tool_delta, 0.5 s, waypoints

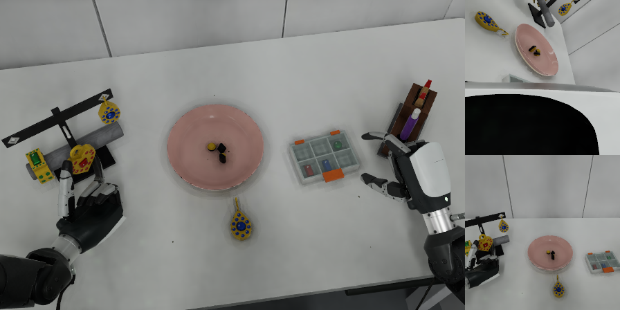R 249 955 482, -91 31 27, -5 -74 68, 68, tips -63 108 176, -56 199 166, -41 122 106, -58 127 97, -85 124 93. L -282 970 480, -11 -54 83, 46 71 53, 60, tips -4 112 189, -5 192 182, 5 124 115, 23 129 113, 45 130 116. Camera 1093, 0 89 46, 100 0 0

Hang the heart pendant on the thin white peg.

R500500500500500500504t500501500i500500500l500500500 L491503512501500500482t500499500i500500500
